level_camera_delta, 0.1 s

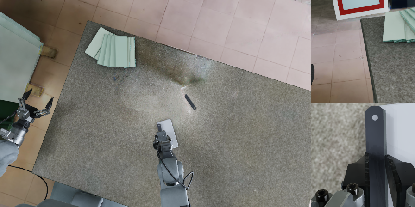R 17 1186 -44, -9 90 42, 98 0 19, 17. L -526 1061 148, 36 29 89, 92 1 -38, 100. Camera 1226, -1 100 9, 100 1 0

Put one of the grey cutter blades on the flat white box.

R512501491500496500484
